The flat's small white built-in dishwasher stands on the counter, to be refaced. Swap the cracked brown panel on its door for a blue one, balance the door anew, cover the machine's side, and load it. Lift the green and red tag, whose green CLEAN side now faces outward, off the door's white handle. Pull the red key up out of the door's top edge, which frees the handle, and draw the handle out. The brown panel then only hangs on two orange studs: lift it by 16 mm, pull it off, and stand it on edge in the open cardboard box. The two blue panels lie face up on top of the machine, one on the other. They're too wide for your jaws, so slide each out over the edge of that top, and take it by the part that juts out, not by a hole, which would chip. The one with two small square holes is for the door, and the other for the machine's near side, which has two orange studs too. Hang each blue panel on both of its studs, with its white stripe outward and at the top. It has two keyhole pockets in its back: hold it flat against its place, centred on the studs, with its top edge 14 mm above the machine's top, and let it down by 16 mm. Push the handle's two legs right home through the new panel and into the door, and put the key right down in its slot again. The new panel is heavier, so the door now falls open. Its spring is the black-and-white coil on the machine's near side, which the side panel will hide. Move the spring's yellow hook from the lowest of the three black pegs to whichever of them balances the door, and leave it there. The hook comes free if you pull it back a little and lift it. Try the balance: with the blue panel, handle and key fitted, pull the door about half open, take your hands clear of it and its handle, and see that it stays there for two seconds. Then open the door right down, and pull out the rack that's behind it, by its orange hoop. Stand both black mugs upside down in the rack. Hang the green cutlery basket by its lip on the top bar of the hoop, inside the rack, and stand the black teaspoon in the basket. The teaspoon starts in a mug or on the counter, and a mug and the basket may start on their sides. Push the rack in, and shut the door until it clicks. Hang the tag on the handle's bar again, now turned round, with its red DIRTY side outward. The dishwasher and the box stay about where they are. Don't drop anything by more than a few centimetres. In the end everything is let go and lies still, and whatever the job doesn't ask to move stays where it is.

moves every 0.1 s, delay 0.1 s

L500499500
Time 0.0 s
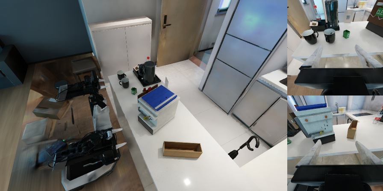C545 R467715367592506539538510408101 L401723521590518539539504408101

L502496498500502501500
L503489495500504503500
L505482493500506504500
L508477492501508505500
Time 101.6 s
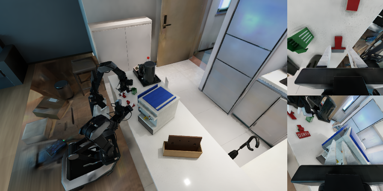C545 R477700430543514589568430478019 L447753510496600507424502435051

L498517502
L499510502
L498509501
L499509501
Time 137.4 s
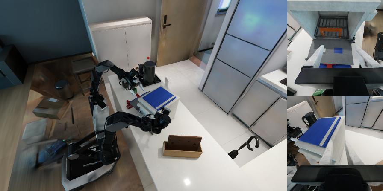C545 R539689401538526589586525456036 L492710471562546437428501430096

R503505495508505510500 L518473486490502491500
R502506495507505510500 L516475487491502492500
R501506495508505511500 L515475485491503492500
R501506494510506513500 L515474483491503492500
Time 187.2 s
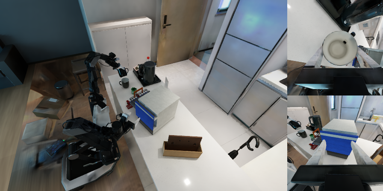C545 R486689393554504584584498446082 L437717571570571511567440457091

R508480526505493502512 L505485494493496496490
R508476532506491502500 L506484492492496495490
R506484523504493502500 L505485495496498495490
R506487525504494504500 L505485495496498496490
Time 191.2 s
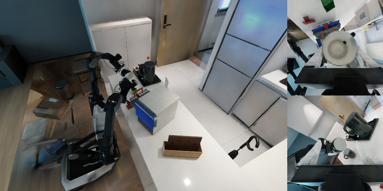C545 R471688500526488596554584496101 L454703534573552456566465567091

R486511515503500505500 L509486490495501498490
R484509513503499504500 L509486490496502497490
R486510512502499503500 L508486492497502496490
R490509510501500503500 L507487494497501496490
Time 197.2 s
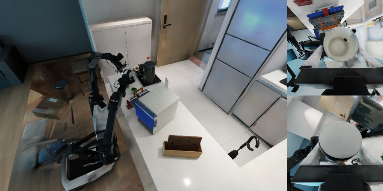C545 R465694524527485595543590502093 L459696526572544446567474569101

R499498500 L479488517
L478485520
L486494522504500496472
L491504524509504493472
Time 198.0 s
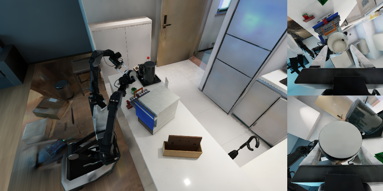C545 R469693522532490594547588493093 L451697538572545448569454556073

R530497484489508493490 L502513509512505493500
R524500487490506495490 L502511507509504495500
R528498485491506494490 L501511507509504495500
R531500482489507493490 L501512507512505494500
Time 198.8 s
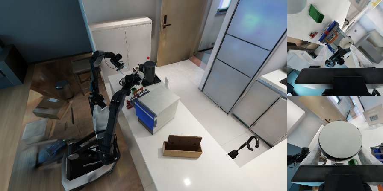C545 R490692511546508588559572463093 L453704542574548452564429529073

R529503484490505495490 L500507503511504495500
R531506483487505492490 L500509504514506493500
R523506488490504495490 L499506502509504495500
R523510487489505496490 L500505501510504495500
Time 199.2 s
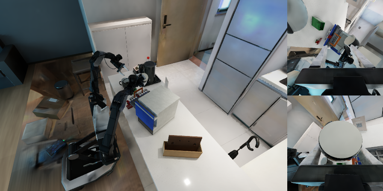C545 R500694506552517584562560449093 L453708544574549455560421512073

R524515486485505494490 L500506501515506494500
R523521485483505494490 L500506500517507493500
R523523484483507495490 L501506498516508493500
R517526484482507496490 L502507497516509493500
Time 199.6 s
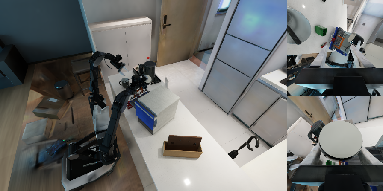C545 R508699500560527575562544435093 L453710545575552459553416490073

R511526485481506496490 L502507496516509493500
R508524484481506496490 L502507496517509493500
R506522483482507496490 L502507495517509494500
R503521482482507496490 L503507494516510494500
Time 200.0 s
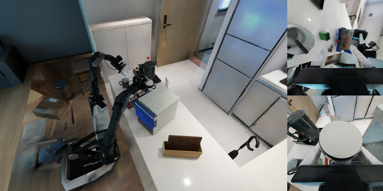C545 R513707493569540561557522421093 L454713545575554462542417464073

R500520481481506496490 L503508494516510494500
R497524488486503497490 L503509494516510494500
R496528494492501498490 L504509493516511495500
R497523496495501500490 L504509492516511495500
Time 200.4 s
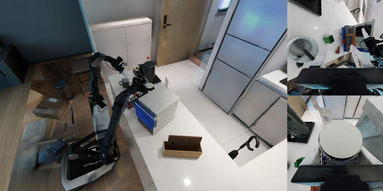C545 R514713487575545547552503415093 L456717543574557465529426440073

R498514498496500501490 L505509492515511495500
R498504500 L505511492515512496500
R498502501 L505512492515513496500
R498504500 L506513491514513496500
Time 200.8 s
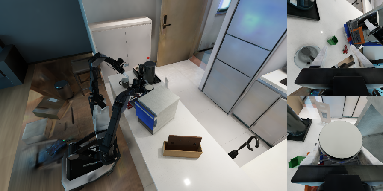C545 R514717486576547546551500414093 L458720541573560467510443418073

R498504500 L506515491514512496500
R498503500 L506516490514513497500
R499503500 L505517490514514497500
R500502500 L506517490513514497500
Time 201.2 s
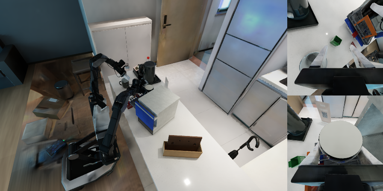C545 R514718487575547546552500414093 L460725538570563467494459409073

L506518489513514497500
L506518488513514498500
L505519488512514498500
L505518489511514498500
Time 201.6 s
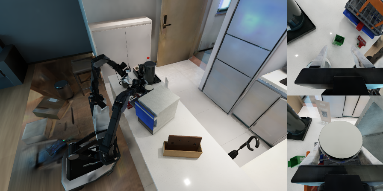C545 R514718487575548545552500414093 L463732534566567466471481406073

L504517490509512499500
L503514491507510499500
L502511492506508499500
L501509494505506499500
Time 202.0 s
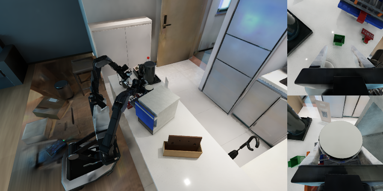C545 R514718487575548545552500414093 L464737532563569465459492409073

L501508494504506499500
L501508495504506500500
L501508495504505500500
L502507495503505500500
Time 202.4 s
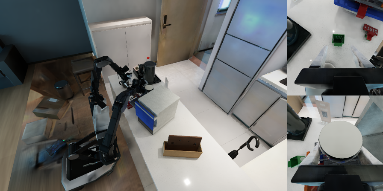C545 R514718487575548545552500414093 L465740530561571465452498412073

L501504496502503500500
L500503498
hold
hold
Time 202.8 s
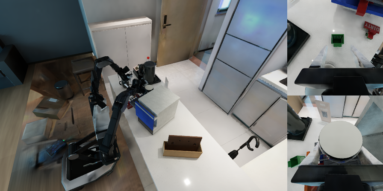C545 R514718487575548545552500414093 L465741529560572465449500414073

hold
R499503499
R498506498
R497508498
R498504498
R498502499
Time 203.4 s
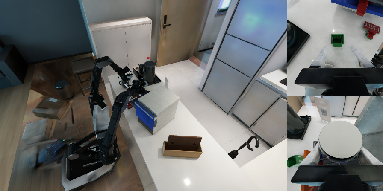C545 R513721486575548545552499414093 L465741529560572465449500414073

R499503500
R499505500
R499505500
R499507500
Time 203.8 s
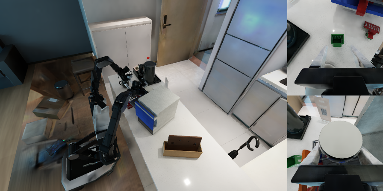C545 R513722486575548545552500414093 L465741529560572465449500414073

R499508500
R499509500
R499508500
R499507500
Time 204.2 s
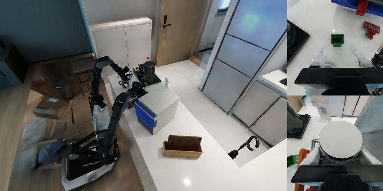C545 R513725486575548545552500414093 L465741529560572465449500414073

R499508500
R499509500
R499510499
R499509499
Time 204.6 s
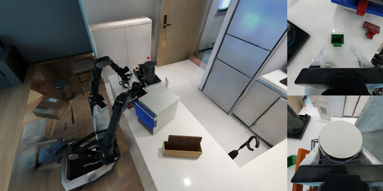C545 R513725486576546546552501414093 L465741529560572465449500414073

R499509499
R499509499
R499509499
R499509499
R499508499
R499507499
R499506499
R499506499
R499505499
R499505499
R499505499
R499505499
R500500500500500500490
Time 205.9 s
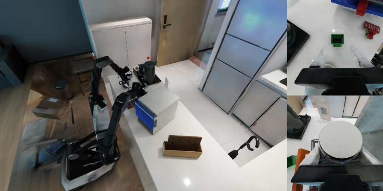C545 R513725486576546546552501414093 L465741529560572465449500414073

hold
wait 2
R500500500500500500514 L506506497
R500500500500500500509 L512513494
R500500500500500500508 L514519491499502500500
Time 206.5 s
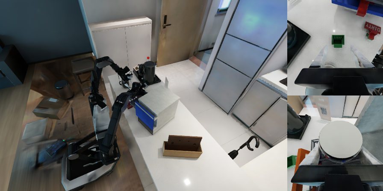C545 R513726486576547546552500414097 L467742529561571465449501414073

R501493501 L513520490
R491484496 L512518492
R483480491 L511515493
R479480490 L508513494
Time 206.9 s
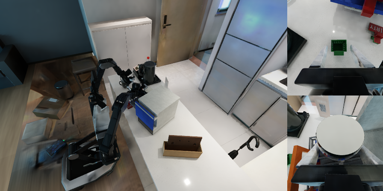C545 R512727485576548545551499414101 L472748526560571464448501415073

R486486494 L505508496
R489489495 L502503498500501501460
R490490495 L500501500500500501460
R489491495 L501501501500500500460
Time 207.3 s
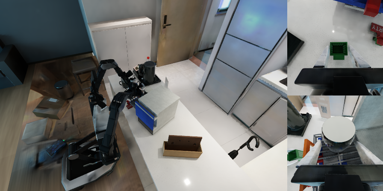C545 R507723482576547545552500414101 L474751524559572463447500415053

R490490496 L501500501500500500460
R492492496 L501500501500500500460
R492493497 L501500501500500500460
R493494497
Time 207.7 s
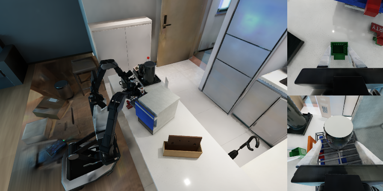C545 R503721480576547546552500414101 L474751525559572463447500415048

R493493497
R494494498
R496495499
R498497500
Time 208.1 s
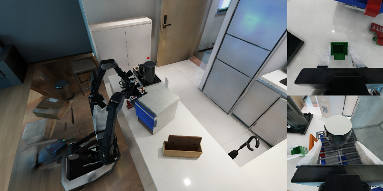C545 R502719479576547546552500415101 L474751525559572463447500415048

R499497500
R499497500
R499497500
R499498500
hold
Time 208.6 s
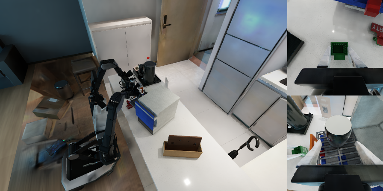C545 R501719479576547546552500414101 L474751525559572463447500415048

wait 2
R483483494503494497500 L498479496500501501490
R467466489505489494500 L496458492500502502490
R461465484506487494500 L498451484502504500490
R465473482505488495500 L499458478503506499490
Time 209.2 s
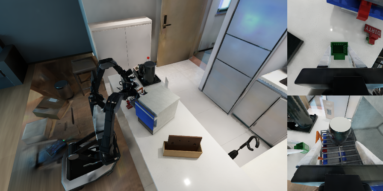C545 R494712476573541554559501419101 L472744523556574462446497416048

R468485479502488495500 L495469473501507502490
R478494486500492497500 L497481482501504501490
R478497485501492497500 L503476484500503498490
R474499483502490495500 L505471483
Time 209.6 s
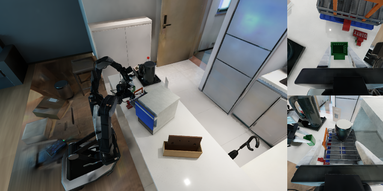C545 R483707470567535565569500428101 L471734515552575459440498420048

R467502478502488495500 L508464479499503497490
R479501485502492497500 L506474486500503497490
R484493485505495496500 L508475488499501497490
R484484483509495494500 L510471486498500497490
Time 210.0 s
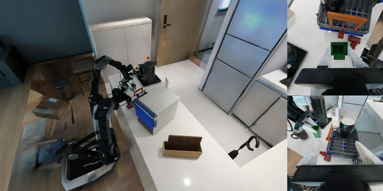C545 R473706464561529574578499437101 L473724509552574457438498421048

R479482480510494494500 L514465483498502495490
R488488487506496497500 L515463482497502494490
R495497495 L516464483497501494490
L516466482497502495490
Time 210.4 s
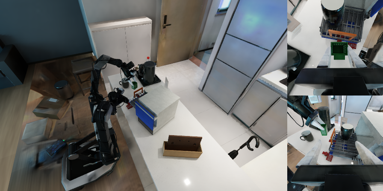C545 R468701458558517580581501441101 L478712504555570455438499422048

L519471479497503496490
L522475476497504496490
L521478475498505496490
L518495474501507499490
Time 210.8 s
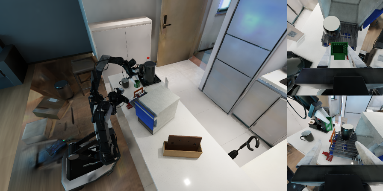C545 R468701458558517580581501441101 L486701497557566451435499424048

L516511472504509502490
L514521473504509504490
L509515483502505503490
L504513491502503502490
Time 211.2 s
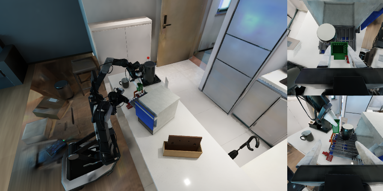C545 R468701458557517580581500442101 L491705487550569447427499431048

L501512494503503501490
L501514493502503501490
L501513494
L500511497
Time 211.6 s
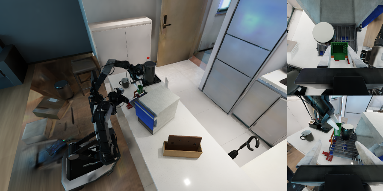C545 R468701458557517580581500442101 L492710485547571447425500434048

L499509498
L499509499
L499507499
L499505499
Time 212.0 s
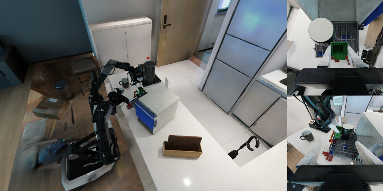C545 R468701458557517580581500442101 L493715485546572447425499434048

L498504499
L498503499501501499490
hold
hold
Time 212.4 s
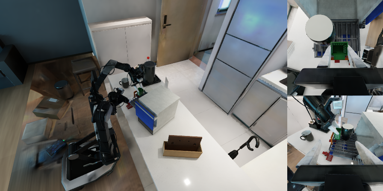C545 R468701458557517580581500442101 L493717485546572447425500434048

L500498499
L500498499
L500498499
hold
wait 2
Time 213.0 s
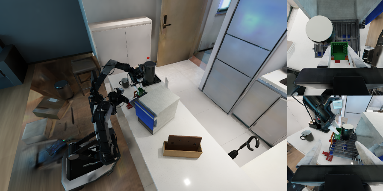C545 R468701458557517580581500442101 L493717485546572447424500435048

hold
L498501502499500500490
L496502505
L496502506499499501490
L497501508498499500490
L497501508
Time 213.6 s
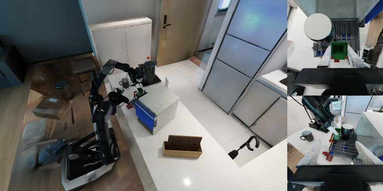C545 R468701458557517580581500442101 L491717485546571447424500435048

L497502508498499500490
L498504505
L500506504
L500508503
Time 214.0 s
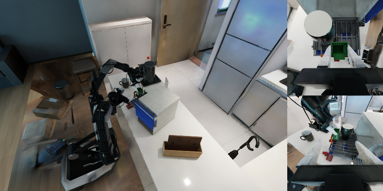C545 R468701458557517580581500442101 L490718487546570446424499435048

L500507503
L500508503
L500508503
L500508503
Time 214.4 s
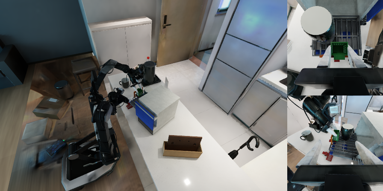C545 R468701458557517580581500442101 L490721487546570446424499434048

L500508503
L501505503
L500503503
L500503503
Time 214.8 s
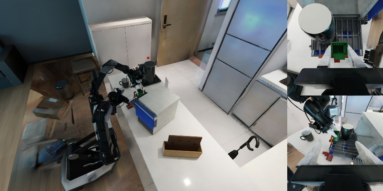C545 R468701458557517580581500442101 L490722487547570446424500435048

L500503503
L500503503
L500503503
L500502503
L500502503
L500502502
hold
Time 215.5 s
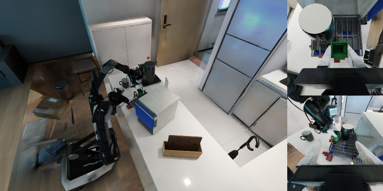C545 R468701458557517580581500442101 L490722487547569445424499435048

hold
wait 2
L500501501500500501525
L500501501500500501525
L500501500500500500522
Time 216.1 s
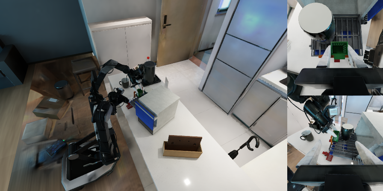C545 R468701458557517580581500442101 L490723487546570445424499435059

L500499499500500500505
L500498498
L500498498
hold
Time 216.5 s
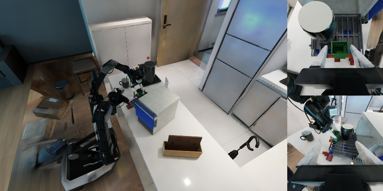C545 R468701458557517580581500442101 L490723487546570445424499435072

L497485502
L494470506
L491467513502495498460
L489469519504491496460
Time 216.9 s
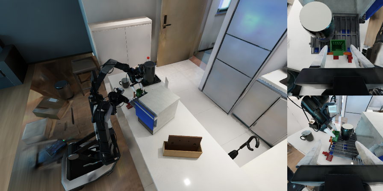C545 R468701458557517580581500442101 L488719489545572446425497433066

L488481517505487496463
L491492514505483497483
L491497511504482497494
L490497510503483496500
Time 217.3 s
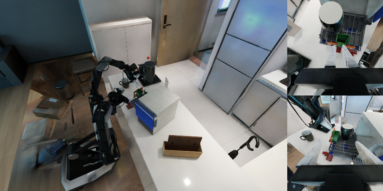C545 R468701458557517580581500442101 L485714498558573465445504417023

L489496511502483495500
L487497513501483495500
L486498515500483494500
L486499516500483494500
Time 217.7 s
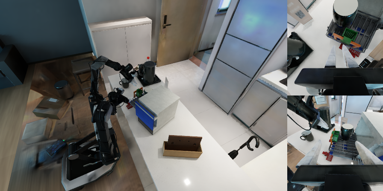C545 R468701458557517580581500442101 L481713503568571481466508406023

L485500518500483495500
L484501519499483494500
L483502521498483494500
L482503523498483494500
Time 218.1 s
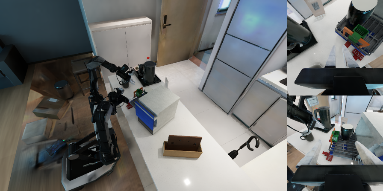C545 R468701458557517580581500442101 L476715511575566499491508401023

L481504525499482494500
L480506525499482494500
L478508525499482494500
L477509527499482495500
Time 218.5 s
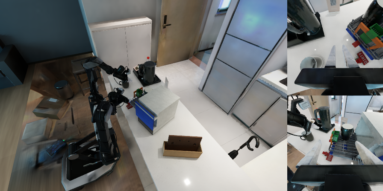C545 R468701458557517580581500442101 L469717521577561518518506402023

L475510526499482495500
L474510527499482494500
L483506516500489496500
L482506516500489497500
